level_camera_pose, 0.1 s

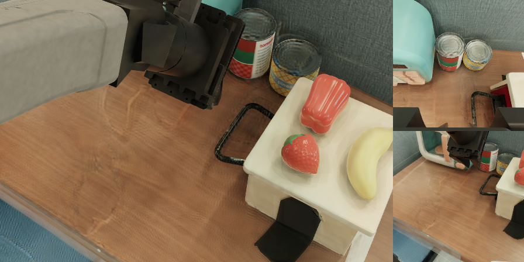R 8 499 390, 41 75 51, 84 -9 -54, 29. Camera 597, 0 83 56, 100 0 0
R502625347541575551584491446029

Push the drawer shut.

R498613340534578552585499447069
